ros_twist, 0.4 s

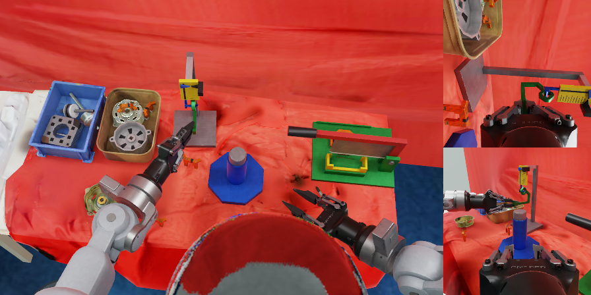R 374 -81 127, 54 77 -33, 82 -57 0, 35. L 526 159 124, 92 -37 -9, 11 2 99, 9. Camera -33 21 1107, 46 5 -89, 12 -99 0

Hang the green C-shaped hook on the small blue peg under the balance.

right_twist: {linear: {x: 0.000, y: 0.000, z: 0.000}, angular: {x: 0.00, y: 0.00, z: 0.00}}
right_gripper: {position: 0.034}
left_twist: {linear: {x: -0.002, y: 0.002, z: -0.036}, angular: {x: 0.00, y: 0.01, z: 0.00}}
left_gripper: {position: 0.028}
